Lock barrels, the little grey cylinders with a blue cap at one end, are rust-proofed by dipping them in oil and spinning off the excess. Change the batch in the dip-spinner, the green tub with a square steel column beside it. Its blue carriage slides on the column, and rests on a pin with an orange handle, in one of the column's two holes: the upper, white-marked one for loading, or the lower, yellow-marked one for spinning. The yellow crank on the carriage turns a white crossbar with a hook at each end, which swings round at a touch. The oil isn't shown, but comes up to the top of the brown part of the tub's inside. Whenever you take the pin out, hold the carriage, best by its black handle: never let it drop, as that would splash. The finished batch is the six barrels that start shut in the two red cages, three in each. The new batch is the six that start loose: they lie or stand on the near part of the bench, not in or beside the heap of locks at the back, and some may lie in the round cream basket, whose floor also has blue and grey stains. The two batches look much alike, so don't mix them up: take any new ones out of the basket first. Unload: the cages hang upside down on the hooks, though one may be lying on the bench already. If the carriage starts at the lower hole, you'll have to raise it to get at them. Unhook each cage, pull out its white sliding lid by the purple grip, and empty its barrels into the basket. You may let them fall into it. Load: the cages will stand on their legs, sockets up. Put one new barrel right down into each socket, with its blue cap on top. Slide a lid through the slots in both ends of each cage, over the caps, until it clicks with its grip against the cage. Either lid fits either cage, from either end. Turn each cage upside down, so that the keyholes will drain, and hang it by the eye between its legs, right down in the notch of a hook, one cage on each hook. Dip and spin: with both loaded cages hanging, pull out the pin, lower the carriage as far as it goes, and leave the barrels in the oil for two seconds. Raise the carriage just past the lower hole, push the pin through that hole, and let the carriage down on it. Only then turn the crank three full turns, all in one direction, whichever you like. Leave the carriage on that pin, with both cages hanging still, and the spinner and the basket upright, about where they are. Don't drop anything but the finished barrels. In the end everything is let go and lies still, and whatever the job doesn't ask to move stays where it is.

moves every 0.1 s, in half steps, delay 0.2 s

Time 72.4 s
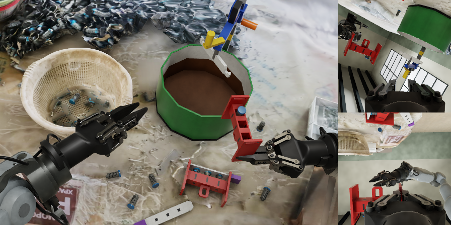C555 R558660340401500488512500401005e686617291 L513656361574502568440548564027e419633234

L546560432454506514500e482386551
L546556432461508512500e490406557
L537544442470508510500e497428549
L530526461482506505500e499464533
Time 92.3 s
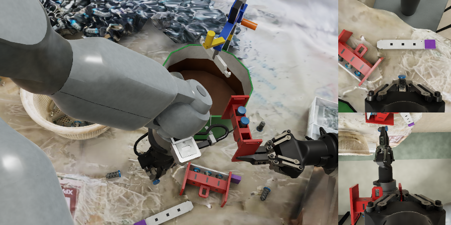C555 R558660340401500488512500401005e686617291 L525706347498600500410498456014e463575321

L502494499
hold
hold
hold
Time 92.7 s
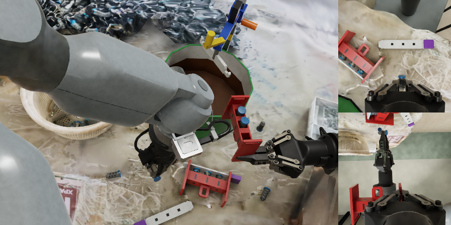C555 R558660340401500488512500401005e686617291 L525703347499600500410499456014e461573319

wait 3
L504496493495498495490e489502495
L517486478486486482490e464508482
L534466468477472464490e431516464
L553440467469462446490e405526445
L564408480469456433490e394532427
L563380503471454425490e395538415
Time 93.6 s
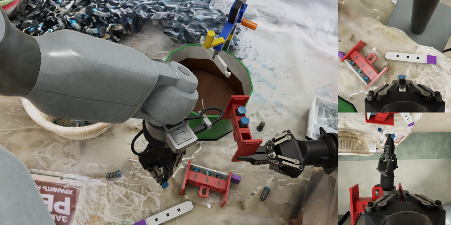C555 R558660340401500488512500401005e686617291 L531698341519597487417509444014e452575314

L553358525478454423490e405542409
L532356542484458429490e420540413
L513376543491468443490e443534430
L501422534495480465490e469522456
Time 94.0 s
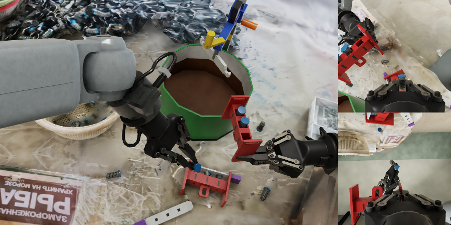C555 R558660340401500488512500401005e686617291 L543672341570570484451531419014e433582298

L498470516497492487490e488508484
L499496504
hold
hold
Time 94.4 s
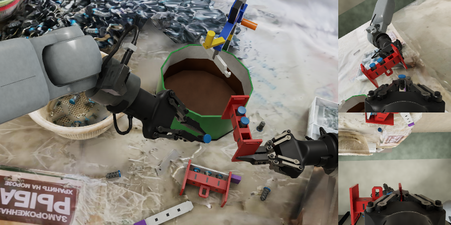C555 R558660340401500488512500401005e686617291 L544658346584553492468537413014e426587289

hold
L511494497496496493490e497508497
L535476487482486476490e490528493
L556456478464474457490e481550484
L557446481454466448490e477564477
L541448493452464449490e479564471
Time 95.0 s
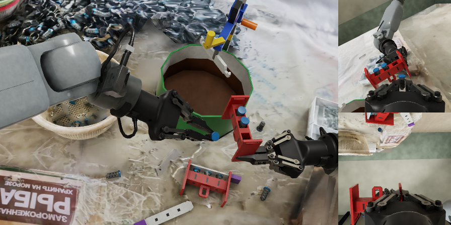C555 R558660340401500488512500401005e686617291 L549654345591541494480532407014e424590288

L522458504455468459490e483552472
L507478504470478473490e489534480
L502494501488492490490e494514490
hold
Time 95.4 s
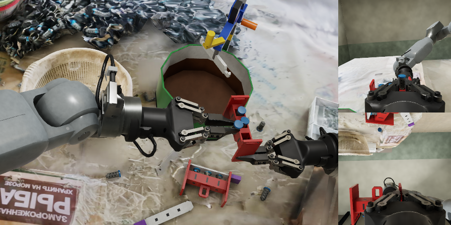C555 R558660340401500488512500401005e686617291 L557644345599510510509503400014e421601284

hold
hold
hold
hold
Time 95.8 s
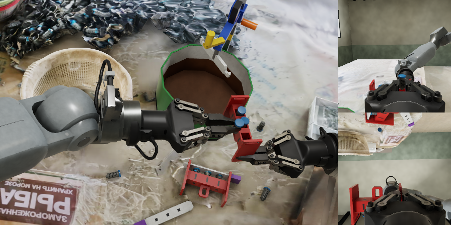C555 R558660340401500488512500401005e686617291 L557643345599508511511500401014e420602283

hold
L510504501
L518506503498500499490
L520506502
L516504502498498501490
L514504502
L515502500
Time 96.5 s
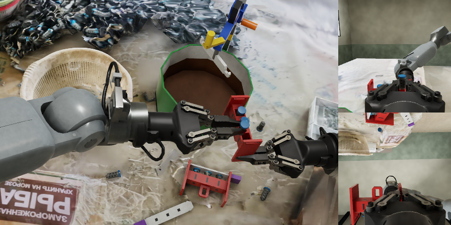C555 R558660340401500488512500401005e686617291 L560644345599508511512498401014e421602286

L515502500498500499490
L512504501
L508506500
L506508502
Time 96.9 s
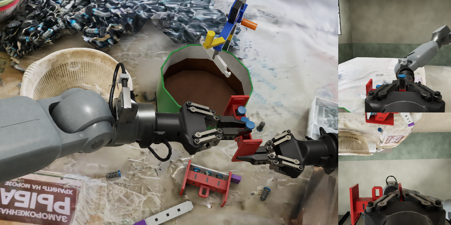C555 R558660340401500488512500401005e686617291 L563645345599508512512497401014e423603288

L504506501
L500506500
L499508502
L499512502
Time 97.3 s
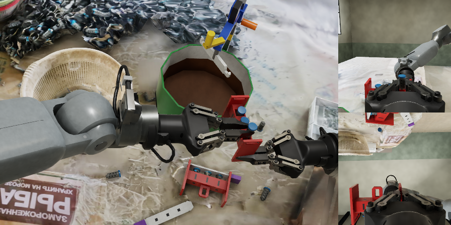C555 R558660340401500488512500401005e686617291 L564646345599508512512497401014e423603289

L500512500
L498512499
L498510499
L499510502
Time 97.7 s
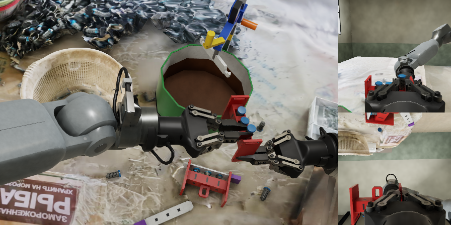C555 R558660340401500488512500401005e686617291 L564648345599508512512497401014e424604290

L499510502
L500512500
L500508500
hold
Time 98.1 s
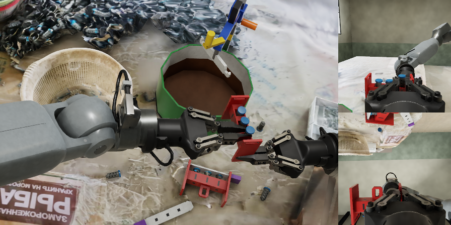C555 R558660340401500488512500401005e686617291 L564649346599508512512497401014e424604290

hold
hold
L500502500499500502514
L500500500500500500508
L500498500500500500506
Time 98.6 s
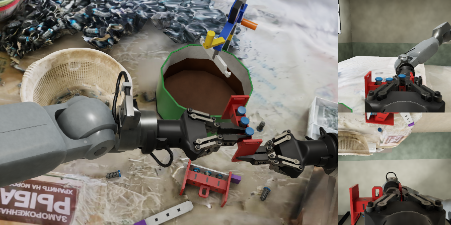C555 R558660340401500488512500401005e686617291 L564650346599509512512497401014e424604290

hold
hold
hold
L492498500
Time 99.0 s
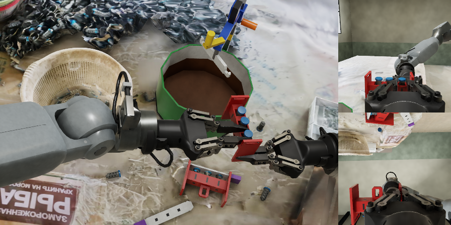C555 R558660340401500488512500401005e686617291 L564650346599509512512497401022e424604290

L486496498
L484496498
L486496498
L487496496
L490496497
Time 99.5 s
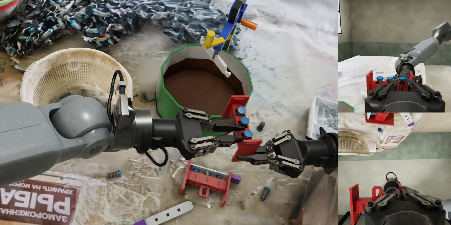C555 R558660340401500488512500401005e686617291 L561650345599509512512497401022e423604288

L490488497500500500513
L488478497500500500513
L486472498500500500509
L488476497
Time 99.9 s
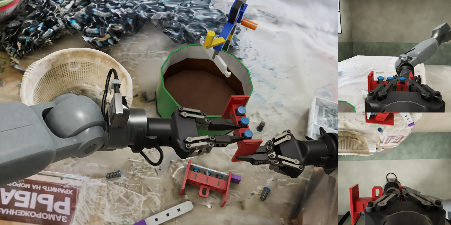C555 R558660340401500488512500401005e686617291 L559648345599509512512497401028e422603286

L494486498
L501494498
hold
hold
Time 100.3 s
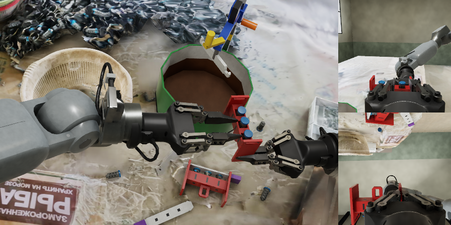C555 R558660340401500488512500401005e686617291 L557645345599509512512497401033e420602283

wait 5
L492514500501498502500e497500495
L470548502500492508500e493500481
L442592500498486514500e485502463
L417628492497480520500e480502447
L399650476495476524500e477502433
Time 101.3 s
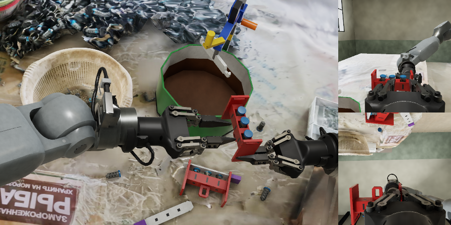C555 R558660340401500488512500401005e686617291 L553651345598513515516498401033e419602280

L393654454493476525500e478504423
L398648434492478523500e481506420
L410630419493480517500e486508423
L427612411492482512500e489508426
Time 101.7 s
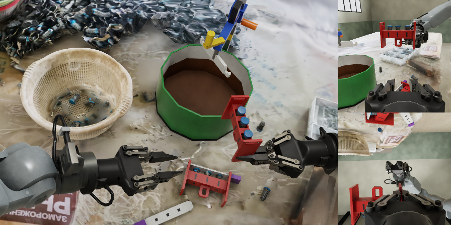C555 R558660340401500488512500401005e686617291 L533680340591530530532500405033e415603267

L447588415493486510500e493508436
L468560429494490507500e497506451
L484532454497494503500e498504470
L495512480e499502487
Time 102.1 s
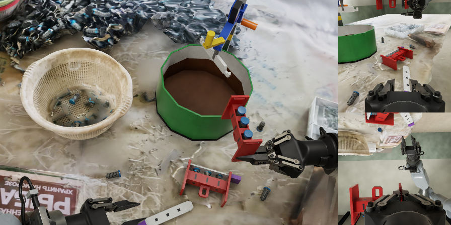C555 R558660340401500488512500401005e686617291 L519701324583539539543500410033e413605254

hold
hold
hold
hold
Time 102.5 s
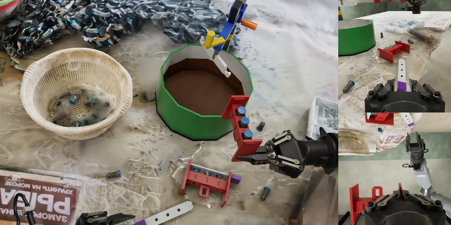C555 R558660340401500488512500401005e686617291 L518704320582541540544500410033e413605251

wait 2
L505510504
L510520507501502498500
L512528508
L510530507
L511526505
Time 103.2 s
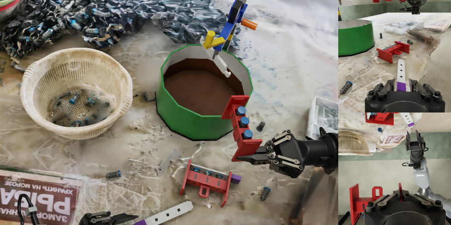C555 R558660340401500488512500401005e686617291 L520706320583539540544500410033e414605258

L505518504
L503512503
L503510505
L501506502498502499467e500508500
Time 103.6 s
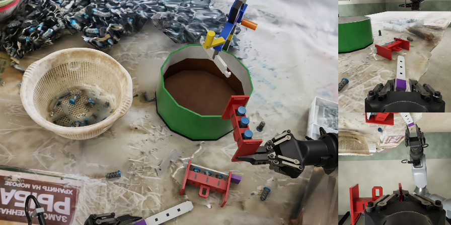C555 R558660340401500488512500401005e686617291 L522710321583540540543500410033e415606267

L498504501498502499467e498506491
L495502503499498502477
L496506501499498502494
L496506501
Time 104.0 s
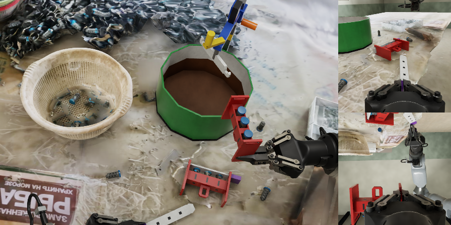C555 R558660340401500488512500401005e686617291 L523710322584539539542499409004e415607267

L496506501
L496506501
L496494501
L496482501
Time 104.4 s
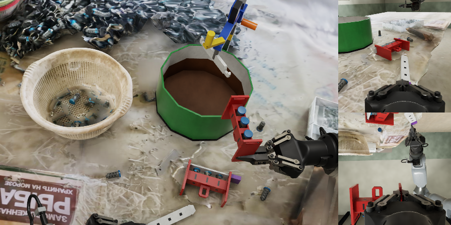C555 R558660340401500488512500401005e686617291 L523710322583539539543499410000e415607266

L498472501
L504466501
L504466501
L502466501
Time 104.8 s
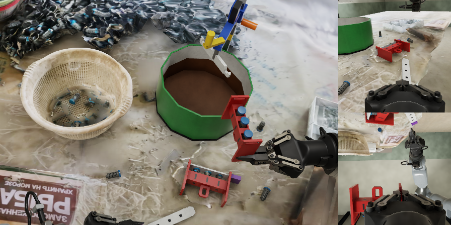C555 R558660340401500488512500401005e686617291 L522707322583540539543499410000e414606261

L502470501
L502482501
L504492501
hold
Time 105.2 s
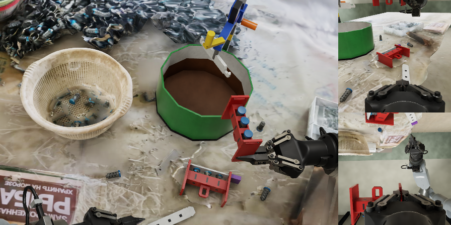C555 R558660340401500488512500401005e686617291 L522702322583540539543499410000e413605254

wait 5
L499504496506500502536
L498510491512500503536
L498512485512500503529
L497512487510500503510
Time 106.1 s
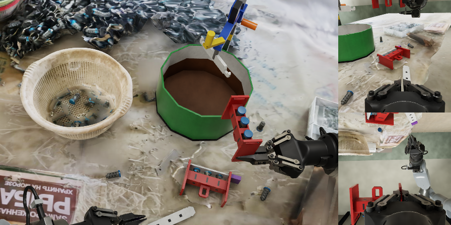C555 R558660340401500488512500401005e686617291 L522701322582539541543503410016e413605254

L499508489510500503500
L499510489508502502500
L501508490508502502500
L498510493508500502500
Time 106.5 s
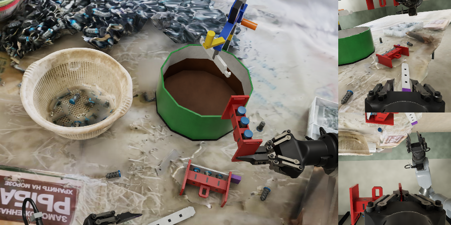C555 R558660340401500488512500401005e686617291 L522703320582538544543511410035e413606254

L498510491508500502500
L496510491508500502500
L498508493
L498510493504500501500
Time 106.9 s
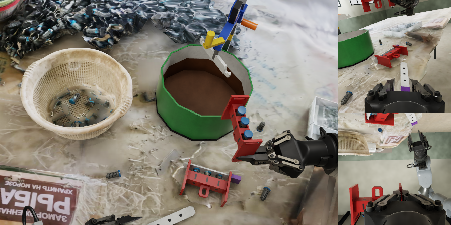C555 R558660340401500488512500401005e686617291 L522704319581536546542517411035e413606255

L498508491508500502500
L498510491508500502500
L498510491508502502500
L496510491508502502500
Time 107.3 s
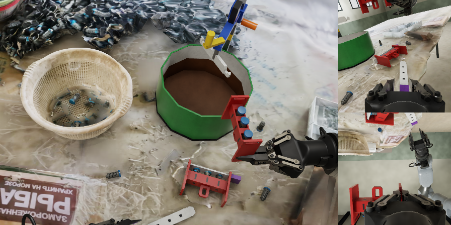C555 R558660340401500488512500401005e686617291 L521706318581535548543522412035e413607256

L495508495
L499506496
hold
hold
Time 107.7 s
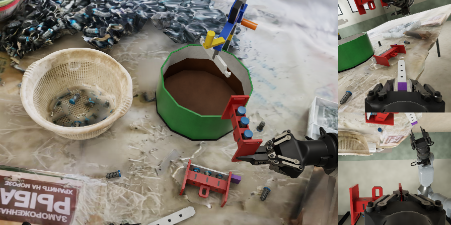C555 R558660340401500488512500401005e686617291 L521707317581534549542526413035e414608257

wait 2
L503510505502500501500
L507520510
L509526511
L507526510
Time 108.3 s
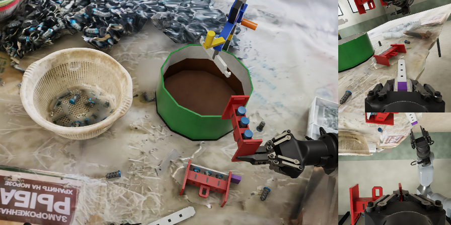C555 R558660340401500488512500401005e686617291 L522708317581533549542526413035e414608260

L504520507
L501514504e510500540
L499506502499498502465e508496529
L498504499499500502465
